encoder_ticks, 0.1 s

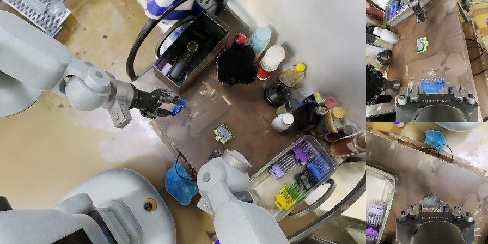R joints -134 -73 79 108 -23 16 -42, 447 -19 61, 26 12 -96, -39 92 1, 38. L joints 128 16 -54 -130 -24 26 1, 415 180 57, 56 -37 -74, -80 0 -60, 50. Camera 306 -6 962, 11 15 -98, 82 -57 0
526,1212,2946,3275,1785,2230,1575,38,3507,2233,1435,567,1779,2342,2056,50

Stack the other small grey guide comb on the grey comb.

507,1215,2966,3260,1867,2162,1537,26,3552,2202,1378,573,1617,2343,2004,38
